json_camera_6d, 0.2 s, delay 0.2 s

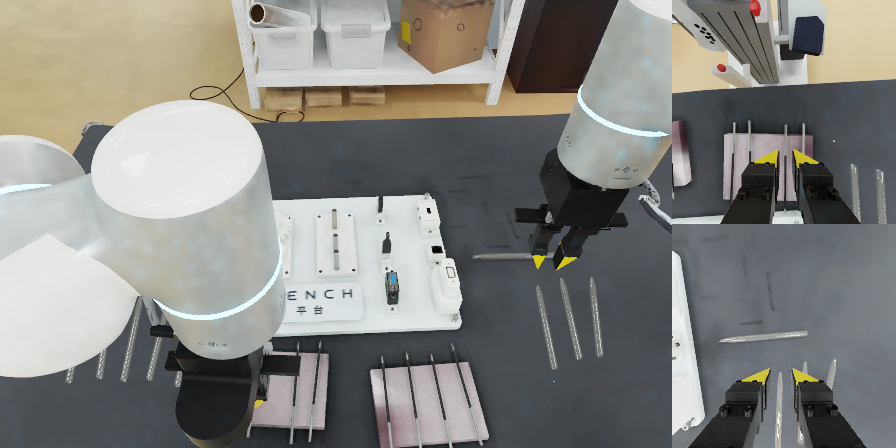R 299 50 664, 2 66 75, 100 5 -6, 22. L -103 196 545, 1 66 75, -100 -3 4, 14. Camera 592, -1 -66 -75
{"right": {"position": [0.299, 0.050, 0.664], "rotation": [0.081, -0.748, 0.658, 0.997, 0.050, -0.065], "gripper": 0.022}, "left": {"position": [-0.103, 0.196, 0.545], "rotation": [-0.050, 0.754, -0.655, -0.999, -0.030, 0.042], "gripper": 0.014}}

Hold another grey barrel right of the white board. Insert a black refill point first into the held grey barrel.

{"right": {"position": [0.296, 0.070, 0.644], "rotation": [-0.673, -0.552, 0.492, 0.739, -0.515, 0.434], "gripper": 0.023}, "left": {"position": [-0.103, 0.196, 0.545], "rotation": [-0.050, 0.753, -0.656, -0.999, -0.030, 0.042], "gripper": 0.014}}
